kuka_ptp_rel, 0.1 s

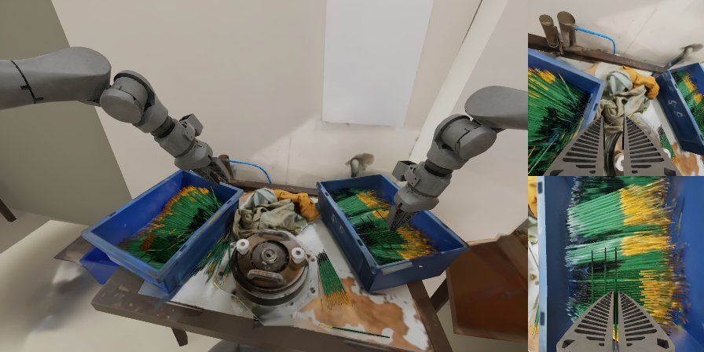R joints 33 -70 -110 -87 120 -71 -24, 377 -391 144, 16 4 -99, 15 -99 -2, 4. L joints -33 67 102 -101 -142 50 31, 451 155 265, 38 -41 -83, -20 -91 35, 31. Base. Camera -116 26 636, 85 -1 -53, 0 -100 2

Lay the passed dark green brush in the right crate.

R: PTP_REL {A1 0.99, A2 0.65, A3 -2.38, A4 0.08, A5 -0.56, A6 1.31, A7 1.00}
R: GRIP(0.0)
L: PTP_REL {A1 -0.11, A2 0.30, A3 0.02, A4 0.00, A5 0.72, A6 0.49, A7 -0.01}
L: GRIP(32.1)
